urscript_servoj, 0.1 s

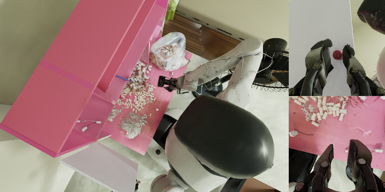R joints 5 -8 -35 -139 -15 35 33, 296 -217 161, 45 23 -87, 45 -89 0, 26. L joints 150 -54 -125 -133 65 -50 85, 158 303 560, 27 -48 83, -85 -53 -3, 17. Camera 250 79 1233, 11 -13 -99, -78 -62 0
servoj([0.0922, -0.1436, -0.6162, -2.4314, -0.2665, 0.6182, 0.5720]) # right
rq_move(200) # right
servoj([2.6164, -0.9466, -2.1743, -2.3150, 1.1431, -0.8744, 1.4913]) # left
rq_move(219) # left

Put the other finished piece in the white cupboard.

servoj([0.0073, -0.0458, -0.6316, -2.4154, -0.3169, 0.5897, 0.4970]) # right
rq_move(221) # left
